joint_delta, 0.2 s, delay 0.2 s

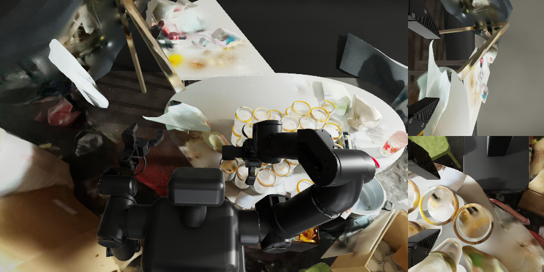R joints 1 -160 -12 -146 -91 22 32, 275 -210 122, 0 -1 -100, 100 2 0, 95. L joints 6 7 14 -157 13 71 -10, 479 235 159, 96 -14 -26, -14 -99 1, 108. Camera -168 -27 1103, 53 1 -85, 3 -100 1

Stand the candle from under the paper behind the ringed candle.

R506501496504490506494499
